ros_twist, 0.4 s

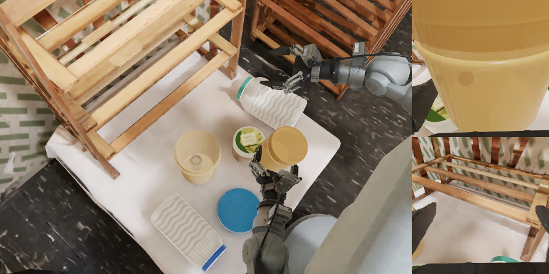R 414 -306 272, 88 40 -26, 41 -91 0, 100. L 261 -190 135, 45 -86 -26, -89 -39 -25, 96. Camera 179 222 1057, 26 -32 -91, -77 -63 0

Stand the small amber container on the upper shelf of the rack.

right_twist: {linear: {x: 0.000, y: 0.000, z: 0.000}, angular: {x: 0.00, y: 0.00, z: 0.00}}
right_gripper: {position: 0.100}
left_twist: {linear: {x: 0.154, y: 0.088, z: 0.203}, angular: {x: -0.33, y: -0.11, z: 0.56}}
left_gripper: {position: 0.056}
